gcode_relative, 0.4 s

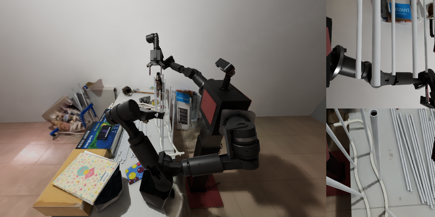R 385 -308 537, 5 66 -75, 100 -9 -2, 86. L 371 104 445, -41 -77 -49, 88 -47 0, 86. Camera 358 736 892, -3 -83 -56, -100 4 0

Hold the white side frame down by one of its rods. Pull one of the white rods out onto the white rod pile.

T1 G91 G1 X-2.2 Y8.3 Z-4.8 A0.3 B0.6 C0.1 S85.6
T2 G91 G1 X-0.1 Y-0.7 Z-0.1 A-0.1 B0.2 C0.0 S85.6
